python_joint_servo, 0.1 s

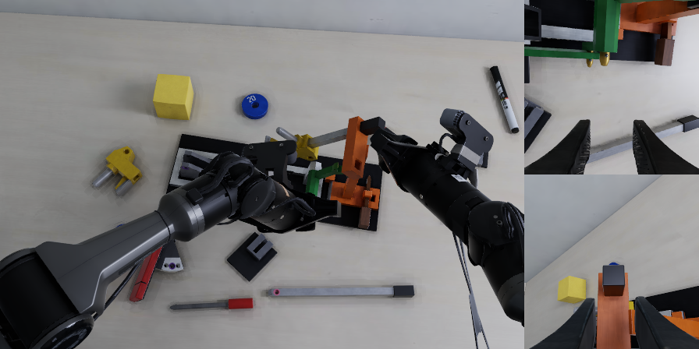R joints 13 81 -48 79 18 -34, 385 -153 229, 74 46 -50, -4 -71 -71, 27. L joints -44 109 -80 -16 45 -36, 296 -41 125, 15 -38 -91, 0 -92 38, 31. Camera -1 -14 951, 40 4 -91, 10 -99 0
right.servo_j([0.221, 1.422, -0.843, 1.379, 0.311, -0.593])
right.gripper.move(0.027)
left.servo_j([-0.771, 1.900, -1.402, -0.279, 0.792, -0.634])
left.gripper.move(0.031)

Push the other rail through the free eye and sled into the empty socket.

left.servo_j([-0.829, 1.915, -1.384, -0.273, 0.778, -0.467])
left.gripper.move(0.032)
